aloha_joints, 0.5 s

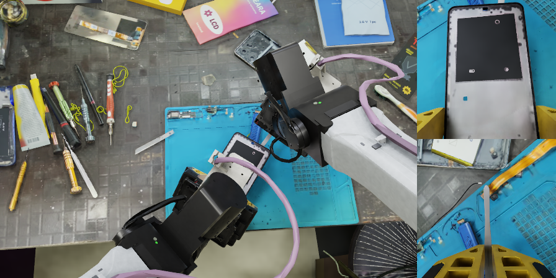R joints 22 95 58 -32 12 59, 345 -131 73, 40 -7 -91, -60 -77 -21, 6. L joints -52 83 32 0 -9 -12, 229 -18 51, 51 -38 -77, -60 -80 0, 73. Camera 99 15 699, 33 -2 -94, -7 -100 0
[-0.901, 1.456, 0.561, -0.008, -0.163, -0.206, 0.78, 0.377, 1.652, 1.009, -0.562, 0.207, 1.031, 0.06]

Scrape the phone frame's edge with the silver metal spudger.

[-0.897, 1.458, 0.556, -0.003, -0.180, -0.215, 0.34, 0.378, 1.652, 0.995, -0.573, 0.207, 1.031, 0.00]
